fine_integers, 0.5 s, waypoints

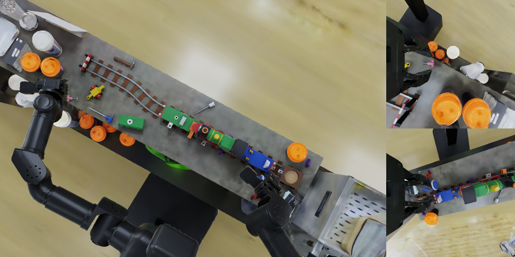R 449 -205 187, 25 0 -97, 95 -20 25, 29. L 293 745 46, -9 16 -98, 86 51 1, 44. Camera 389 102 1438, 6 4 -100, 52 -85 0
44859,-20480,18697,22975,18719,2935,2855,29260,74538,4649,-14741,-25959,-1412,4425

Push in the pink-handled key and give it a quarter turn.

44846,-20495,18714,22967,18712,2931,3006,29041,74698,3332,-14732,-25941,-1353,4387
